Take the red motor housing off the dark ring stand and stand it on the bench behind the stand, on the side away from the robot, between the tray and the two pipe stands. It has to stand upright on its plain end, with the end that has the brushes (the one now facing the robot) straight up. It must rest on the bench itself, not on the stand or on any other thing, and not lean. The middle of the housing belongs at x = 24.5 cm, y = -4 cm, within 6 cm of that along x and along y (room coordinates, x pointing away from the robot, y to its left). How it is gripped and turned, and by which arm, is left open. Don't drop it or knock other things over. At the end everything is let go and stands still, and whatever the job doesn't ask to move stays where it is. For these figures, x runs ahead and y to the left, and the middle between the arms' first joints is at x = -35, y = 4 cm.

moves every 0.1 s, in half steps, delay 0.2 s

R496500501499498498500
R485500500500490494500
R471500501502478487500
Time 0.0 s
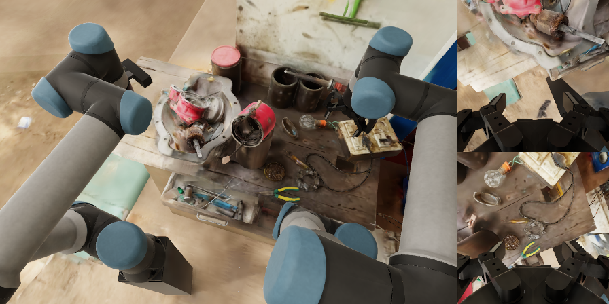C560 R584670370498600498572500431085 L433666374500600503572502431085

R452498501504464480500
R431496501505450471500
R411494499509436463500
R393488494514426458500
R377482491519418454500
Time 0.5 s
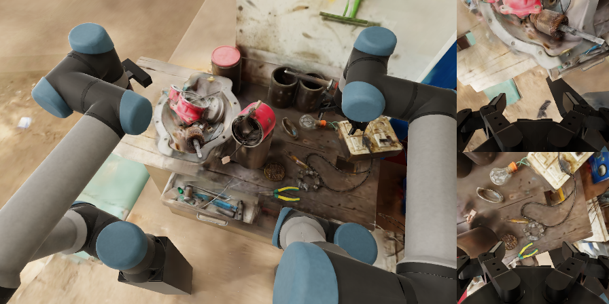C560 R578669370508600500582494443085 L433666374500600503572502431085

R363474485523412453500
R354468477529410453500
R347460469534410454500
R347454461537412457500
R348450452538416461500
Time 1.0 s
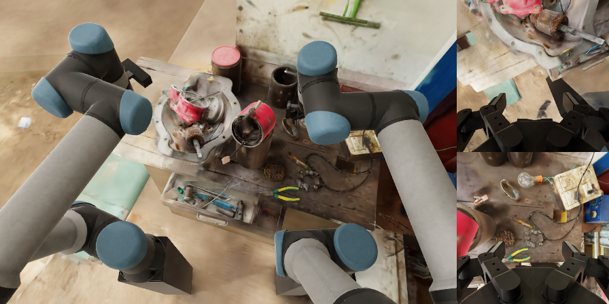C560 R559665369528594520595476481085 L433666374500600503572502431085

R356448443538422467500
R369448439538430473500
R388454439533440479500
R411462444529452485500
R435472455522464489500
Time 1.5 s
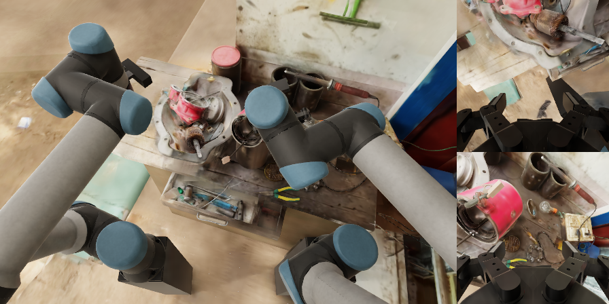C560 R537657362529582550590459513085 L433666374500600503572502431085

R459484469512478492500
R477492480507488496500
R490500488503494497500
R496502495
R499504496
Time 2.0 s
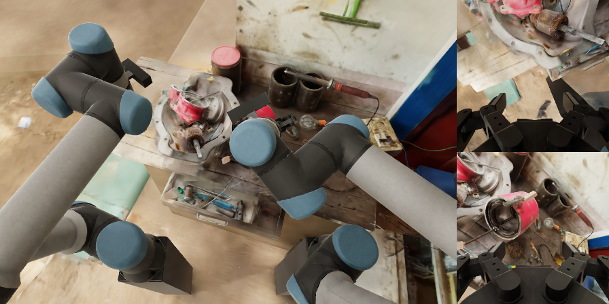C560 R529653357525576561586454522085 L433666374500600503572502431085

R501506497
R501506497
R501504497
hold
hold
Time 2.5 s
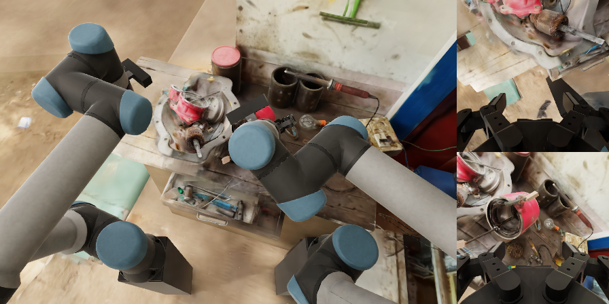C560 R529653356525575561586453523085 L433666374500600503572502431085

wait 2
R496508508505502496493
R495518516511504494493
R490526522516506491493
R492524521515506493490
R491526524518508492491
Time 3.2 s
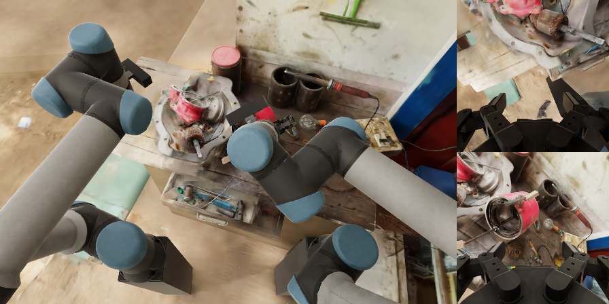C560 R529654357527573563585452520081 L433666374500600503572502431085

R491528526520508490494
R490532528522510489494
R493526523516508491500
R493528525518508490492
R494528527518508490493
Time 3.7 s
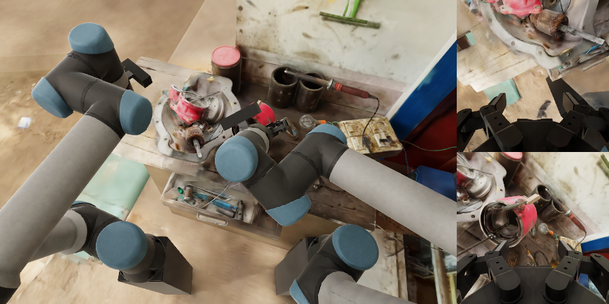C560 R528658361533565568583446512072 L433666374500600503572502431085

R495530529522508489494
R496532533522508489487
R496532535524510488490
R499534536524510488493
R498526528518508492493
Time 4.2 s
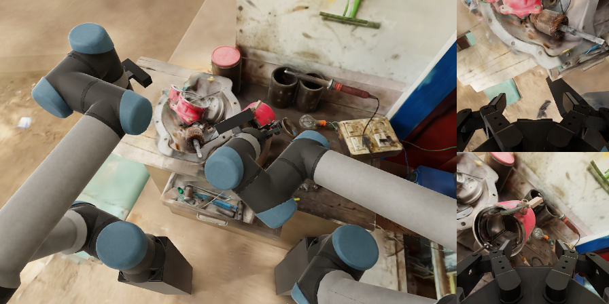C560 R527662365539556573580441502065 L433666374500600503572502431085

R501526529520508490490
R503526530520508490494
R505528534522508489494
R507528536516508491487
R510528537513506494491
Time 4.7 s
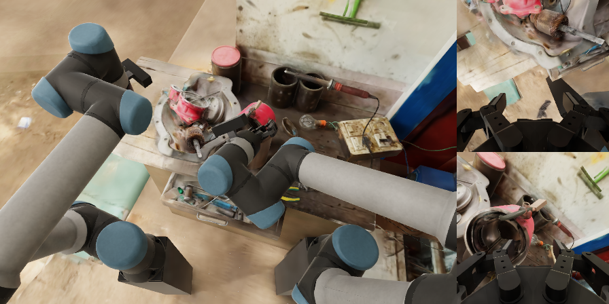C560 R527666370545546576577437492055 L433666374500600503572502431085

R512530538507504496493
R512522530504502499493
R514522531
R517520532
R516518531
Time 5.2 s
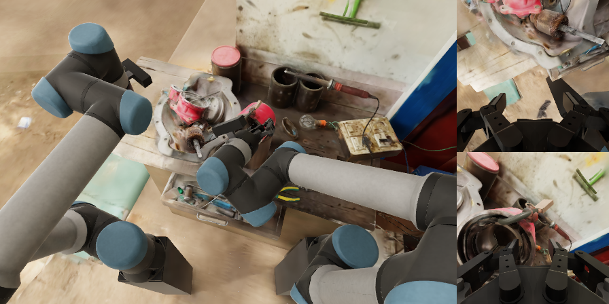C560 R528670375548540578575436487046 L433666374500600503572502431085

R513516527
R511512522
R507508515499500498460
R505506509499500498460
R502504506497500499460
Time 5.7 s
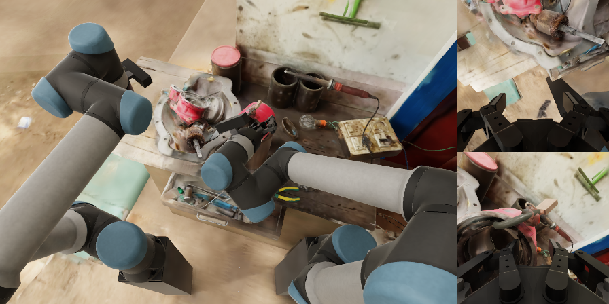C560 R530672378548540578575436487045 L433666374500600503572502431085

R501504504
R501504504498500501463
R501502504500500500476
R501500504500500500487
R501498502500500500486
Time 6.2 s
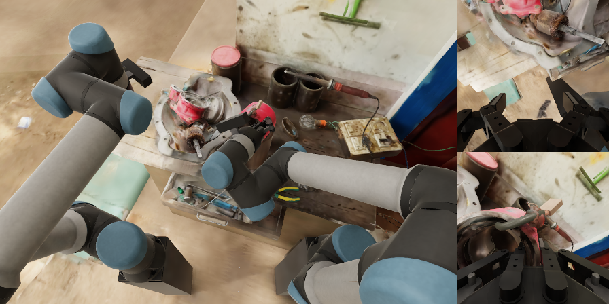C560 R530673379548541578575435488014 L433666374500600503572502431085

R503498501500500500486
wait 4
R503484501
R503470501
R501442504496498501490
R501416508492494501490
